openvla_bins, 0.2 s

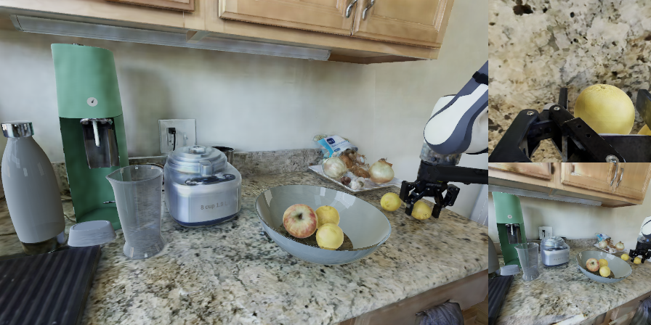R 533 156 722, -3 95 32, -99 -7 12, 71. Camera 370, 5 -95 -32

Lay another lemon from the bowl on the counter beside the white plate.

128 128 128 128 128 128 206
